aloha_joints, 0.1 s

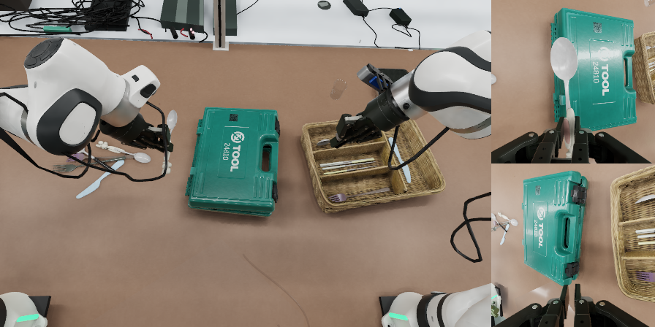R joints 22 -18 -4 -145 39 127 -9, 386 -259 266, -6 50 -86, 9 -86 -50, 12. L joints 70 17 -111 -145 -10 162 -22, 383 160 223, 9 -49 -87, -10 -87 48, 17. Camera -2 2 903, 45 -5 -89, 0 -100 6
[1.227, 0.295, -1.938, -2.533, -0.180, 2.821, -0.378, 0.19, 0.392, -0.311, -0.071, -2.523, 0.678, 2.210, -0.152, 0.14]

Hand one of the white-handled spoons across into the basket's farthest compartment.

[1.029, 0.307, -1.842, -2.536, -0.281, 2.955, -0.379, 0.00, 0.472, -0.284, -0.008, -2.519, 0.838, 2.303, -0.133, 0.14]
